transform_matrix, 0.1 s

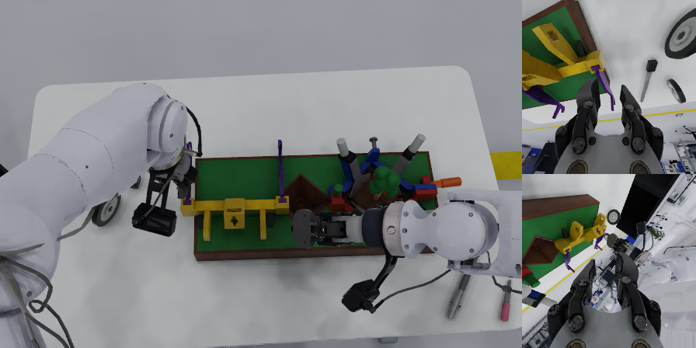R 381 -12 226, 20 82 -53, -25 57 78, 30. L 512 206 131, 1 -1 -100, 32 95 0, 33. Camera 139 72 1019, 39 -2 -92, -6 -100 0
right matrix: -0.945 -0.254 0.205 0.381 0.027 0.566 0.824 -0.012 -0.325 0.784 -0.528 0.226; gripper: 0.030
left matrix: -0.948 0.319 0.006 0.512 0.319 0.948 -0.007 0.206 -0.007 -0.005 -1.000 0.131; gripper: 0.033

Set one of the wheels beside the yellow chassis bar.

right matrix: -0.945 -0.254 0.205 0.381 0.026 0.566 0.824 -0.012 -0.325 0.784 -0.529 0.226; gripper: 0.031
left matrix: -0.940 0.342 0.006 0.511 0.342 0.940 0.004 0.233 -0.005 0.006 -1.000 0.132; gripper: 0.034
